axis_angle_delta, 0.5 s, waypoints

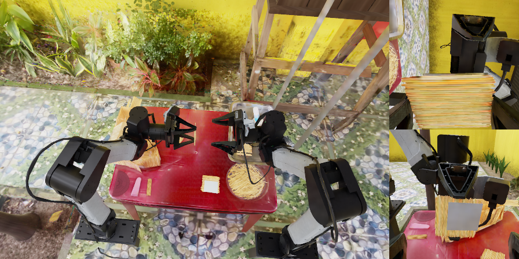R 304 -34 232, -3 100 -1, 100 3 0, 86. L 303 45 207, 4 -100 -3, 9 -3 100, 67. Camera -94 17 919, 50 2 -86, 8 -100 2

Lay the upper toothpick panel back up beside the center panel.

right position: 0.1 -0.1 -0.6; rotation: 0.71 0.60 0.37 0.6; gripper: 8.7
left position: -0.1 0.2 1.9; rotation: -0.28 -0.95 -0.11 4.8; gripper: 6.3
